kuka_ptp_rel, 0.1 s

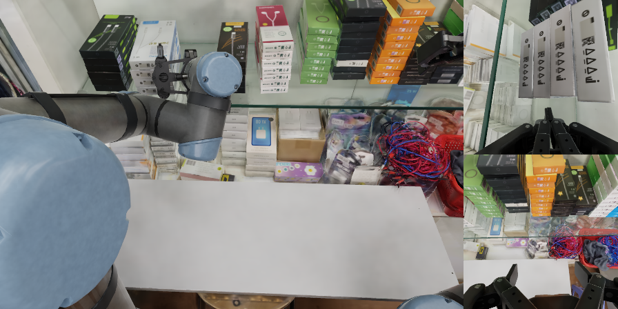R joints -71 -53 -111 -78 81 16, 377 -361 177, 49 0 -87, 0 -100 0, 88. L joints -107 -96 -121 -7 124 -106, 566 144 23, 74 36 -57, 59 4 80, 0. Camera -111 -7 518, 65 4 -76, 3 -100 -2

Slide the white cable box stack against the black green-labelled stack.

L: PTP_REL {A1 0.33, A2 -0.68, A3 0.65, A4 0.18, A5 -0.25, A6 0.27}
L: GRIP(0.2)
